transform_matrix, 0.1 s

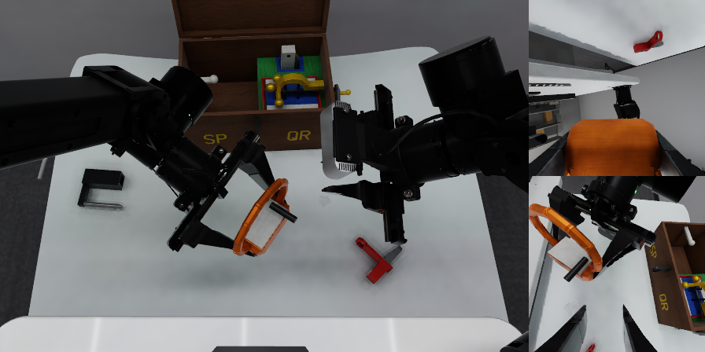R 226 -86 214, 14 72 -68, 99 -6 15, 31. L 190 -5 157, -48 -74 -48, 79 -60 12, 72. Camera 5 2 691, 43 -2 -90, -5 -100 0
right matrix: -0.067 0.988 0.143 0.226 0.690 -0.058 0.721 -0.086 0.720 0.146 -0.678 0.214; gripper: 0.031
left matrix: 0.374 0.792 -0.482 0.190 0.318 -0.598 -0.736 -0.005 -0.871 0.122 -0.475 0.157; gripper: 0.072

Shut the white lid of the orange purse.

right matrix: -0.162 0.985 0.053 0.219 0.711 0.080 0.699 -0.084 0.685 0.151 -0.713 0.217; gripper: 0.032
left matrix: 0.454 0.718 -0.527 0.193 0.357 -0.689 -0.631 -0.015 -0.816 0.099 -0.569 0.125; gripper: 0.061
